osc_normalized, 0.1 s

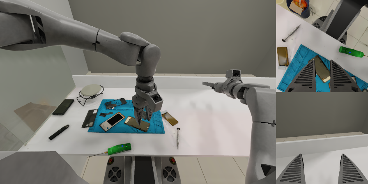R 402 -486 176, 89 -19 -43, -21 -98 0, 119. L 135 -2 130, -1 0 -100, -50 87 0, 48. Base. Camera -235 26 581, 81 0 -59, 0 -100 0

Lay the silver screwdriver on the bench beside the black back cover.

[0.000, 0.000, 0.000, 0.000, 0.000, 0.000, -0.98, 0.000, 0.000, 0.000, 0.000, 0.000, 0.000, 0.20, 0.009, -0.003, 0.000]
